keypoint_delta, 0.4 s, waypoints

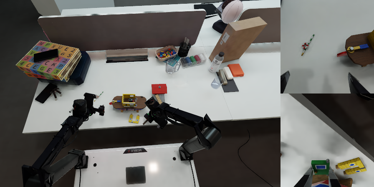R 50 935 372, -24 94 23, -70 0 -72, 23. L -281 841 410, 17 66 74, 97 1 -23, 87. Camera 981, -1 87 50, 100 1 0

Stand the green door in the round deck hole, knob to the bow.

R508479502443487490487494491 L500500500504499499495500501
